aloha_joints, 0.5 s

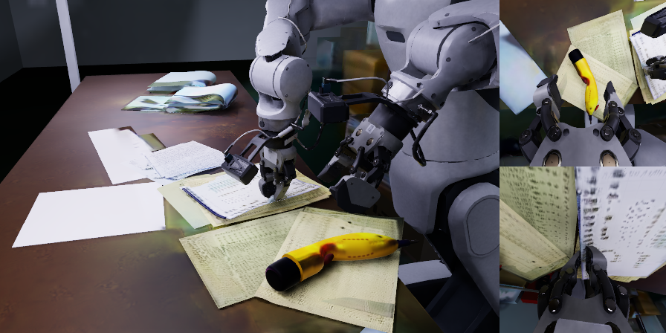R joints -1 -94 -12 -68 10 49 69, 379 86 35, 0 1 -100, 41 -91 -1, 8. L joints 35 4 -25 -142 -2 45 -33, 351 300 152, 58 -3 -81, -5 -100 0, 79. Camera 585 811 433, -19 -90 -40, -98 20 0
[0.612, 0.063, -0.438, -2.483, -0.036, 0.781, -0.576, 0.66, -0.013, -1.641, -0.218, -1.189, 0.181, 0.857, 1.212, 0.06]

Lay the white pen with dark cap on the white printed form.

[0.612, 0.063, -0.438, -2.483, -0.036, 0.781, -0.576, 0.66, -0.013, -1.656, -0.235, -1.170, 0.191, 0.846, 1.210, 0.27]
